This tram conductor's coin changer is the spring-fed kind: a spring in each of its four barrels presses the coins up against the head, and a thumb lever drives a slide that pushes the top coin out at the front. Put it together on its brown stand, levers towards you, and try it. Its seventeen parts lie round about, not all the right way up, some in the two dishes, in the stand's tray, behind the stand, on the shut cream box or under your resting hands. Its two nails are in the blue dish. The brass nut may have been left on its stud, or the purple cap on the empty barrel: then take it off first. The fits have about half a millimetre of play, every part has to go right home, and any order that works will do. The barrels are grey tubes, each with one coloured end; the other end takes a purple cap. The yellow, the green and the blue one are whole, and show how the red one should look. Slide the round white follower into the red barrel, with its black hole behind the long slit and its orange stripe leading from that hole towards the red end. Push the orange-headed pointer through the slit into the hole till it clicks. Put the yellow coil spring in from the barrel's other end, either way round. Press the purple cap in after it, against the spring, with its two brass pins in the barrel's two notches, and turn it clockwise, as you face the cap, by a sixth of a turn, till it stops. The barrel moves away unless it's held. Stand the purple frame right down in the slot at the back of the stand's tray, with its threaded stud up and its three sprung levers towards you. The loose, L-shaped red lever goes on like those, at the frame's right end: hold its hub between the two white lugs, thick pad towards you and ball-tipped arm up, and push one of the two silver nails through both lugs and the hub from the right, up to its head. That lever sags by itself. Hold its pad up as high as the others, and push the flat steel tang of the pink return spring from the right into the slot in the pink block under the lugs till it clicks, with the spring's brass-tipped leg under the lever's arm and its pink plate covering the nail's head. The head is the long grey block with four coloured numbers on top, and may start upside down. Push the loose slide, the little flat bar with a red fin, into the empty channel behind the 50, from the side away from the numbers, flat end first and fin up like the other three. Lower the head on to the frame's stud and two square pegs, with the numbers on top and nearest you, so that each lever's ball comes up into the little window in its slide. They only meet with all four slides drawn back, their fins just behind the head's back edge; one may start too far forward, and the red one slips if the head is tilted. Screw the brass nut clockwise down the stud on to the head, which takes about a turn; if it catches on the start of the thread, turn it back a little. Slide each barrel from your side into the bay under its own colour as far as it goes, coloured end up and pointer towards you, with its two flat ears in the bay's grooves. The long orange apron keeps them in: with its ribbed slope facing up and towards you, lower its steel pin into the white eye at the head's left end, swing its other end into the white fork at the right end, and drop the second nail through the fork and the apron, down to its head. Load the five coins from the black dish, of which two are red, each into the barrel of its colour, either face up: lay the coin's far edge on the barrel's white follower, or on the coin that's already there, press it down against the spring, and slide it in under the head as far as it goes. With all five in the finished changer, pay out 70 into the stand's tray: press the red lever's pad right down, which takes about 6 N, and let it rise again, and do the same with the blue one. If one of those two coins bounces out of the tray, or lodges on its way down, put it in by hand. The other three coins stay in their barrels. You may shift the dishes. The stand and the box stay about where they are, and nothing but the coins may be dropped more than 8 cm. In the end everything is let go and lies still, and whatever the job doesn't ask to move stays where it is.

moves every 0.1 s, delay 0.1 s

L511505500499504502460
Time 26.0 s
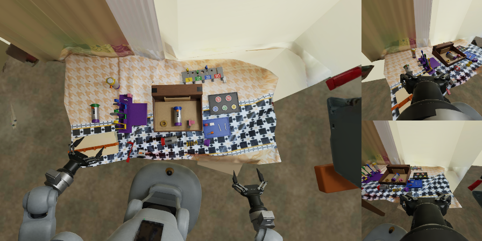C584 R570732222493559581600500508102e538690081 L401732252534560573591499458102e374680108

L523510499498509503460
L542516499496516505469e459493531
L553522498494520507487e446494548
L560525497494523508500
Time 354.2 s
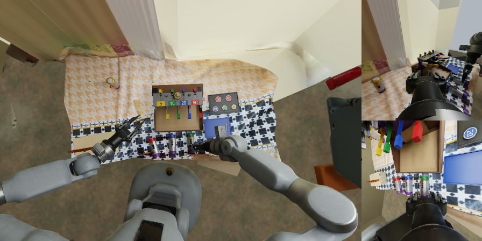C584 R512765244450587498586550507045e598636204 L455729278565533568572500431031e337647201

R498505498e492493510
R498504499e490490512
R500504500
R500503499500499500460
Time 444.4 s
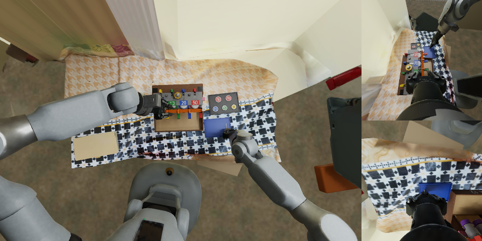C584 R559767269497595532400499493002e609657180 L492722283551586501502500400024e387606245

R499502497
R499502497
R499502497
R499502497
R500502497
R500502498
R500502498
R500502498
R500502498
R500502498
R500502498
R500501498
R500501498
R500501498
R500501498
R500489498
R500477498
R495454502498507505498
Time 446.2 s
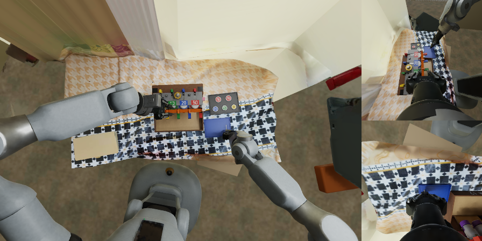C584 R559765266497596529400499493002e610655178 L492722283551586501502500400023e387606245

R490437503496513510498
R488428507496515512498
R488429505496516513498
R488431507496516512498
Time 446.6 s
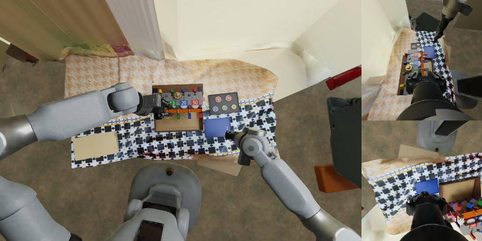C584 R553741263485597519403482517002e611648175 L492722283551586501502500400023e387606245

R489433506496516512498
R487446508495517513498
R488458508494519513498
R485477508491521515498
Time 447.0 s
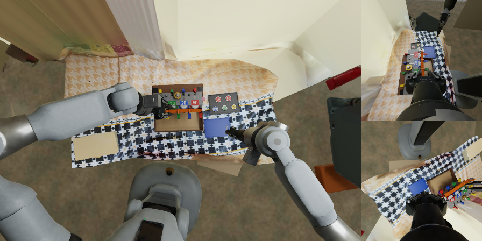C584 R547721262470594513416467544002e612643174 L492722283551586501502500400023e387606245

R481488510491522517498
R482496510489522517498
R481497511488522518498
R481497515488522518498
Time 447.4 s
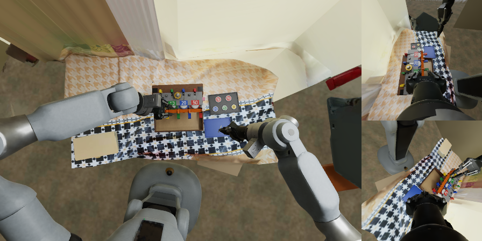C584 R538718264450586510446459573002e612644176 L492722283551586501502500400023e387606245

R482498516488521518498
R483498519488520519498
R485498521488520520498e497519505
R488498525488520520498e496521505
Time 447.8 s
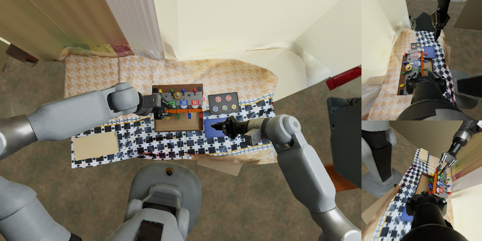C584 R529718270430571513482466592002e610648178 L492722283551586501502500400023e387606245

R488497527487520521498
R492497529488518521498
R495498529489517521498
R499499527490515518498
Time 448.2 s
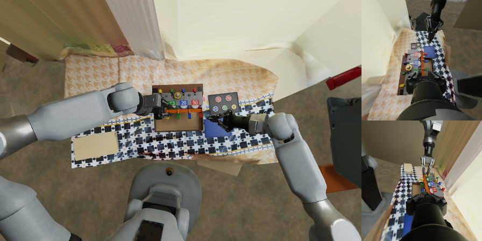C584 R524717280415549522516485598002e609656181 L492722283551586501502500400023e387606245

R501499524492511515498
R501497519496508511498
R502498514498505507498
R502496509499503504498
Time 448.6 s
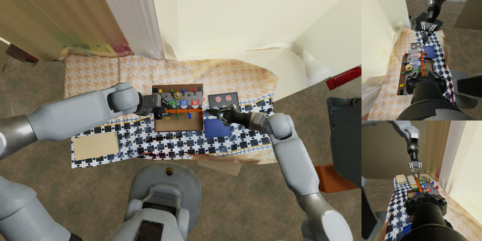C584 R524719286411537528529498596002e607661183 L492722283551586501502500400023e387606245

R501495506e499505500
R501495504
R500495503
R500495503
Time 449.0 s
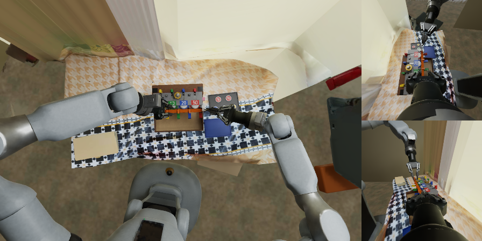C584 R524719286411536529530499595002e607662183 L492722283551586501502500400023e387606245

R500495503
R500495503
R500495503
R500496502
R500497502
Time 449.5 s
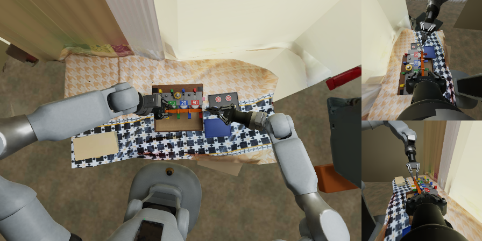C584 R524718287411535529531499595002e607662183 L492722283551586501502500400023e387606245

R500498501
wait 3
R500501500
R499504500
R499505500
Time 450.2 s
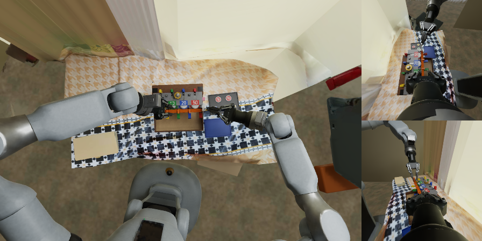C584 R524718287411535529530498595002e607662183 L492722283551586501502500400023e387606245

R499507501
R500505501
R500503500
R501502500
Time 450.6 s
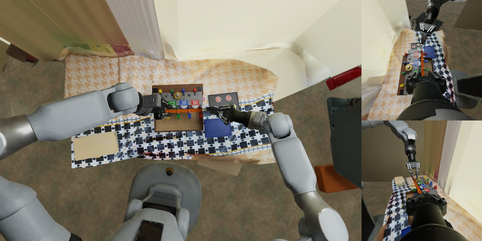C584 R523719287411535529530498595002e606663183 L492722283551586501502500400023e387606245

R501502500
R501502500
R501502500
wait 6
R500501500
R500502500
R500503500
R500504500
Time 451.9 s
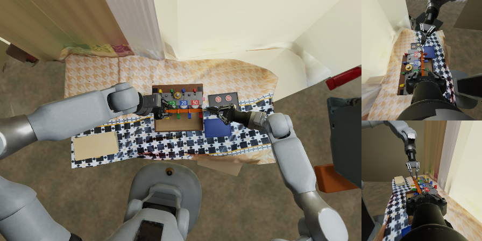C584 R523720287411535529530498595002e606663183 L492722283551586501502500400023e387606245

R500504500
R500504500
R500505500
R499506500
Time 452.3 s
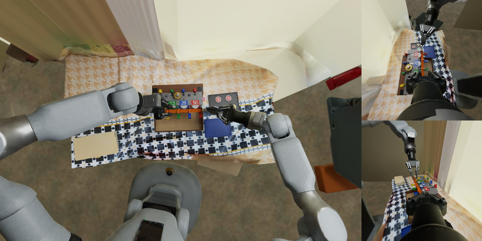C584 R524721287411535529531498595002e606664183 L492722283551586501502500400023e387607245

R499505499
R499505499
R499504499
R499504499
R499505499
R499505499
R499504499
R499504499
R499504499
R499504499
R499504500
R499504500
R499504499
R499502499
R499500499
hold
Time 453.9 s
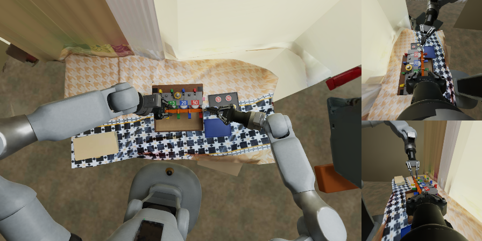C584 R524721287411535529531498595002e606664184 L492722283551586501502500400023e387607245

hold
R499501499
R499502499
R499502499
R499502499
R499503499
R499504499
R499504499
R499504499
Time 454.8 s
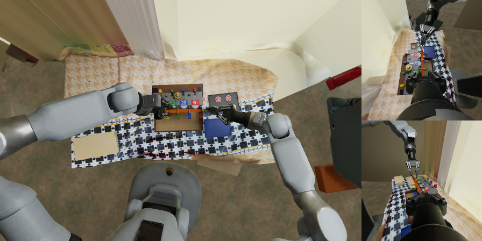C584 R524721287411535529531498595002e606664183 L492722283551586501502500400023e387607245

R499504499
R499504499
R499504499
R499504499
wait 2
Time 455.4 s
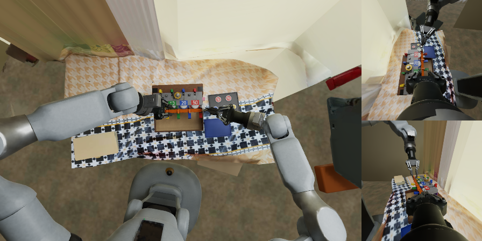C584 R524722287411535529531498595002e606664184 L492722283551586501502500400023e387607245

hold
hold
R500501500
R500502500
R500503500
R500503500
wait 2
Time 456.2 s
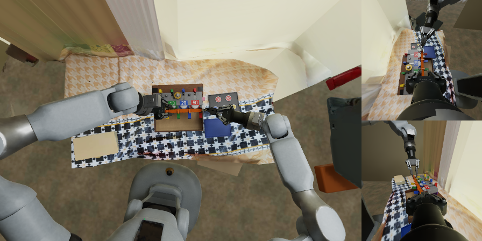C584 R524723287411535529531499595002e605665184 L492722283551586501502500400023e387607245

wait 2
R500502500
R500505500
R500504500
R500504500
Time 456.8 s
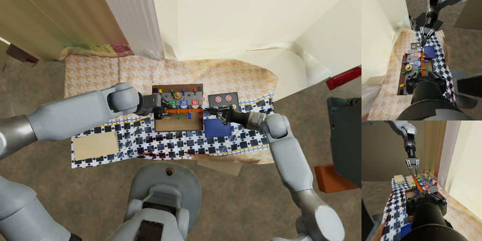C584 R524725287411535529531498595002e605665184 L492722283551586501502500400023e387607245

R500505500
R500504500
hold
hold
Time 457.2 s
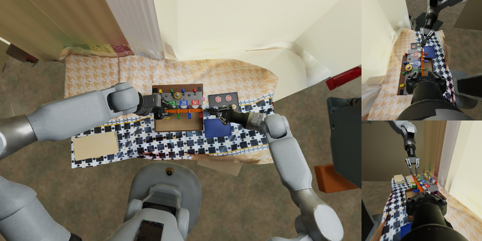C584 R524726287411535529531498595002e605666184 L492722283551586501502500400023e387607245

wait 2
R500500500500500500514
R500500500500500500511
R500500500500500500508
hold
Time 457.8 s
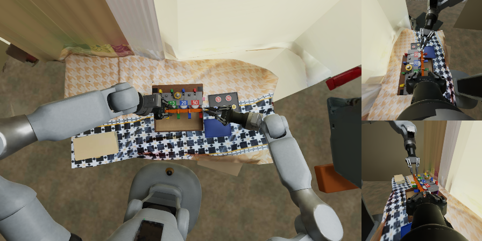C584 R523726287411535529530499595012e605666185 L492722283551586501502500400023e387607245

hold
hold
hold
R505497499
R509496498
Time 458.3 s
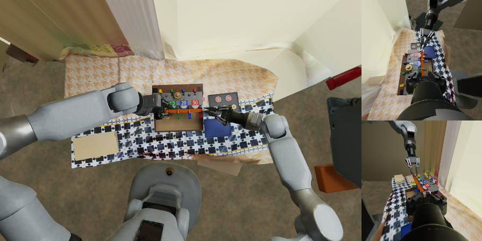C584 R524726287411535529530499595012e605665184 L492722283551586501502500400023e387607245

R509496498
R507496499
R507496500
R507495500
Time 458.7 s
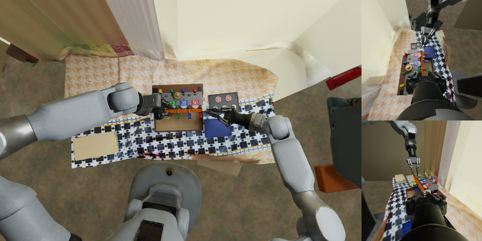C584 R526725285411536528530499595012e606665183 L492722283551586501502500400023e387607245

R507495500
R507496500
R504497501
R503498502
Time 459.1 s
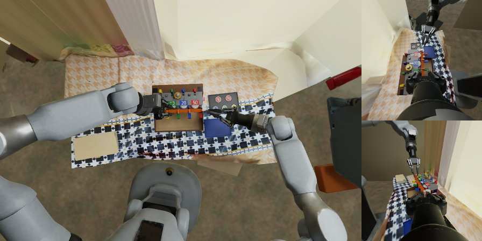C584 R528724285411536529530499595012e606664182 L492722283551586501502500400023e387607245

R502498502
R501498502
R501498501
R501498501
R501498502
R500498502
R500498502
R500498501
R500498501
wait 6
R505500505497508498533 L491500499502494495500
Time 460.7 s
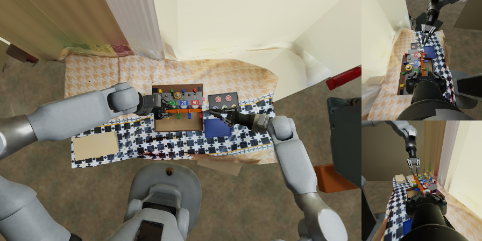C584 R529724285411535529530499595012e607663180 L492722283551586501502500400023e382608243

R509500509495515497533 L481500497504488490500
R512499508493521496523 L469501490505482485500
R513501509491526495507 L466500486506479482500
R512500508491527494500 L463502482506479481500
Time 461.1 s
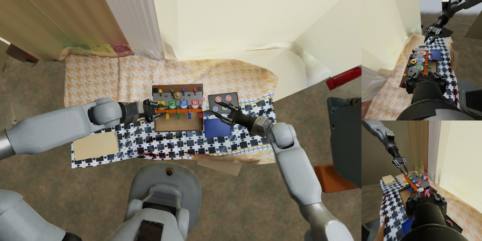C584 R536725292428545552560505580043e610660173 L479721285564572525529507405023e363617231

R509499508492527494500 L465501482507479480500e436551442
R508498508492526495500e502503486 L464504483506479480500e448551441
R507499507492525495500e499508495 L466505485505479481500
R507512507493523495500 L471508489505482484500
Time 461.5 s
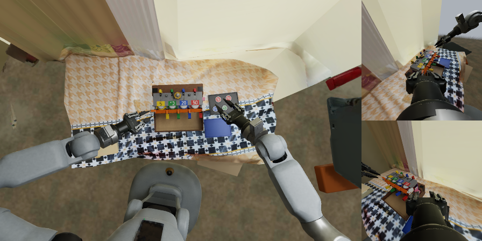C584 R543725297460559570589506546044e611660167 L464721281569547555559506420023e342633212

R504526507493520496500 L475512489504486487500
R503547505493518497500 L481511493502490491500
R504557506494516497500 L487510495501493495500
R504561503494513498500 L493504499501496498500
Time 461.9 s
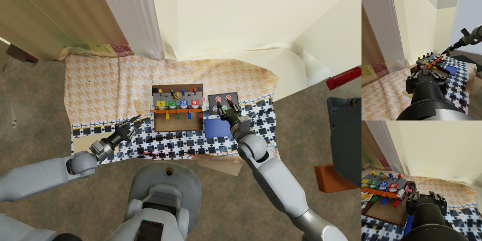C584 R547740301484566573598503519044e608667173 L456723279565534568572500431023e338638205

R504556502495511498500 L498504498e499503498
R504546502496509498500
R502539501497507499500
R503527501498505499500e490518505
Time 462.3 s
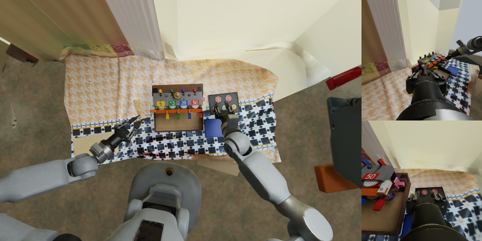C584 R548757303496570572600501505044e603676179 L455724278565534568573500431023e338639205

R502521499498503499500e492514502
R501510500
R500504500
hold
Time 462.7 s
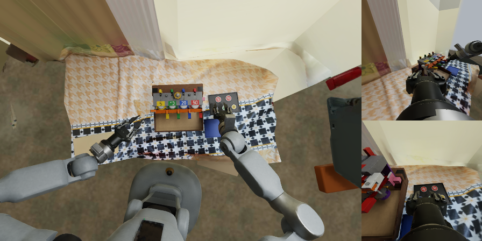C584 R549762302498571570600500502044e600680180 L455724278565534568573500431023e338639205

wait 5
R500503505
R499506508
R499506509
R499505507
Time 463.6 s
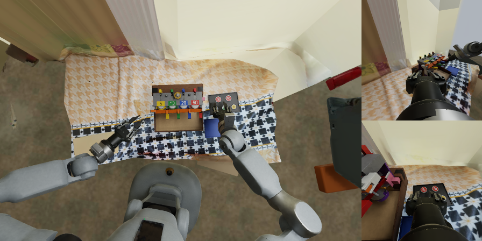C584 R548764305499571570600500502044e599681182 L455724278565534568573500431023e338639205

R499504505
R499504504
R499504504
R500504504
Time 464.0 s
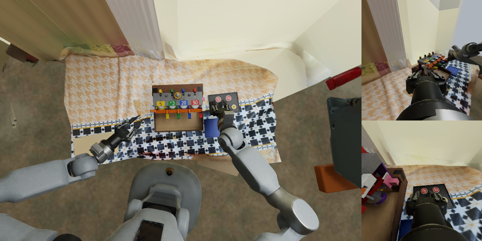C584 R548766307499571571600500502044e598682183 L455724278565534568573500431023e338639205

R499504503
R500503503
R499502501500499501460
R500501500501499501460
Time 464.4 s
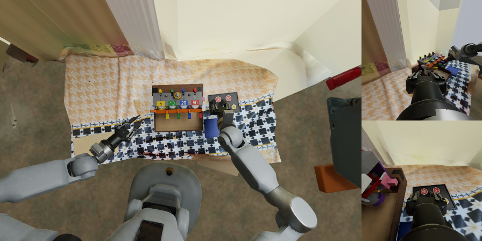C584 R548767308498571571600501502033e597683184 L455724278565534568573500431023e338639205

R501501500500500500467
R501502498499500499469
R500501499500500500470
R499501499500500500469
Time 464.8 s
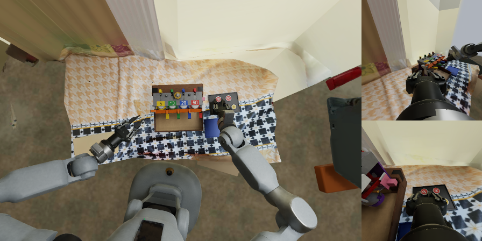C584 R548767308498570571600501502031e597683184 L455724278565534568573500431023e338639205

R499501499
R499501498
R499501498
R499501498
R499501498
R499501499
R499501499
hold
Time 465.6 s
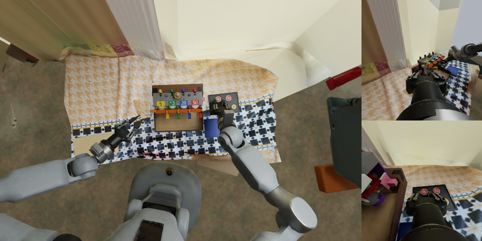C584 R548767308498570571600500502031e598682184 L455724278565534568573500431023e338639205

hold
R500489499
R499478498
R493460489
R487450479500499500490
R481446471
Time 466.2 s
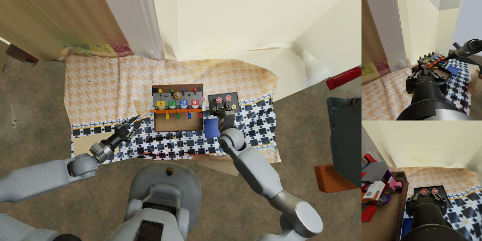C584 R546755302499572569600500502031e601678181 L455724278565534568573500431023e338639205

R480444470500499501490
R479446468
R478446470
R478455472500499500490
